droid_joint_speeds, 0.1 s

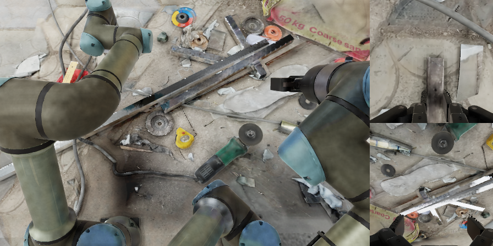R joints 44 -128 110 -96 -70 -42, 373 -279 430, 50 -3 -87, 0 100 -3, 88. L joints 83 -50 81 -122 -91 -7, 721 252 26, 1 0 -100, 0 100 0, 24. Camera 82 -3 974, 33 -2 -94, -2 -100 1

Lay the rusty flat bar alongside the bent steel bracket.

[0.00, 0.00, 0.00, 0.00, 0.00, 0.00, 0.00, 0.00, 0.02, -0.01, -0.01, 0.00, 0.00, 0.58]
